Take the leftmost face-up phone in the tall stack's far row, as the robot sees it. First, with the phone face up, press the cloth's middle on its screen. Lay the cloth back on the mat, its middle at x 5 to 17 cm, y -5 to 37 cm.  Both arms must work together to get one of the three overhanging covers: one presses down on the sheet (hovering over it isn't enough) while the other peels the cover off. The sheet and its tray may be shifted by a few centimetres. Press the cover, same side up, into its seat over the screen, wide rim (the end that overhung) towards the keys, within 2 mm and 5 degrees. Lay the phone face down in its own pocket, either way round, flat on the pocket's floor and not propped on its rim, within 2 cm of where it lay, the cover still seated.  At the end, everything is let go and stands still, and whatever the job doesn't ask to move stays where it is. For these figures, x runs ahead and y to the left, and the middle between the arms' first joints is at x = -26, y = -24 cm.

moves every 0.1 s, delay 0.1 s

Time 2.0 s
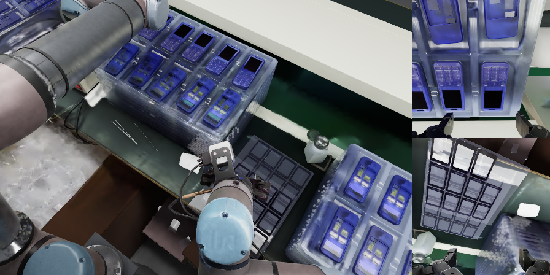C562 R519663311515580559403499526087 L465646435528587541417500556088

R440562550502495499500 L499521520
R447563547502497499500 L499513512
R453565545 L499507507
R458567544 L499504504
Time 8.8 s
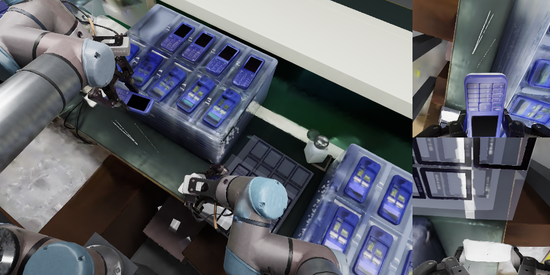C562 R492694312448578534444499417068 L454654353543589485536498593052

R500497500 L507570454500514500490
R500497500 L511583465500508500490
R500497501 L513592472501505500490
R500497501 L514595476
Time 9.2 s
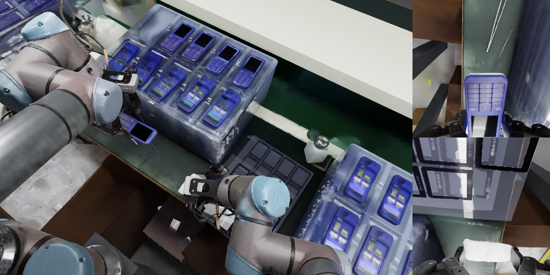C562 R492693311447578533446499416068 L455669341540589479549499587052

R500498501 L514594478
L513584481
L511574483
L508558487
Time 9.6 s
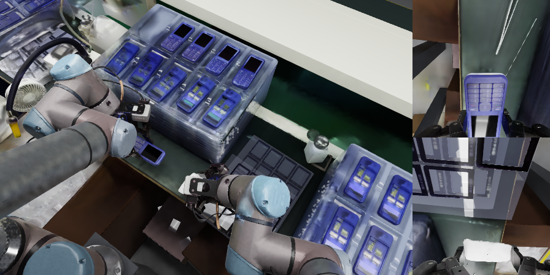C562 R492693311447578533446500416068 L458692336540589479551498586052

L506546490
L504534493
L503526496
L502517498
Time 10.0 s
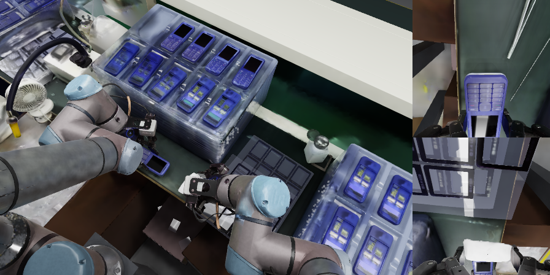C562 R492693311447578534446500416068 L460704334540589479551498586052

L501510499
L501505499
L501502499
L500501499500500500514
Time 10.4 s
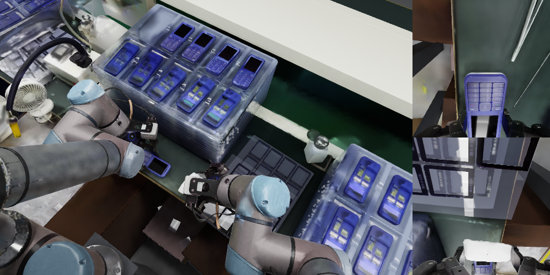C562 R492693311447578534446500416068 L460707333540589479551498586052

L500501499499500500514
L500501499499500500514
L500500499499500500514
L499500499500500500513
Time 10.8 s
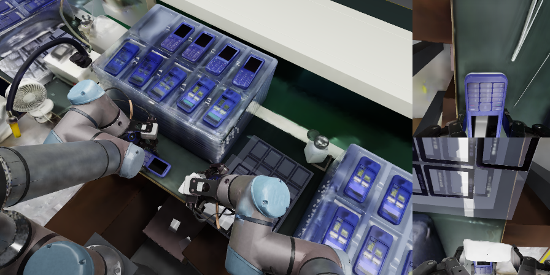C562 R492693311447578534446500416068 L460707333540589478551498586060

hold
hold
L499493501
L497488502
L492473506500499500460
